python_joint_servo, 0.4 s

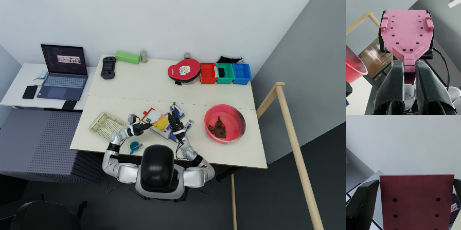R joints -18 -29 38 -33 82 -23 -8, 305 -26 285, 75 43 51, 63 -21 -75, 71. L joints -17 46 -8 1 -95 48 -57, 264 81 219, 21 -88 42, -63 21 75, 9. Camera -127 -45 1083, 47 1 -88, 6 -100 2
right.servo_j([-0.322, -0.509, 0.664, -0.584, 1.438, -0.404, -0.131])
right.gripper.move(0.071)
left.servo_j([-0.300, 0.797, -0.135, 0.024, -1.656, 0.838, -1.002])
left.gripper.move(0.009)

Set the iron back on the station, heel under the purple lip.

right.servo_j([-0.281, -0.520, 0.668, -0.603, 1.424, -0.408, -0.109])
right.gripper.move(0.082)
left.servo_j([-0.300, 0.809, -0.134, 0.025, -1.612, 0.826, -1.039])
left.gripper.move(0.000)
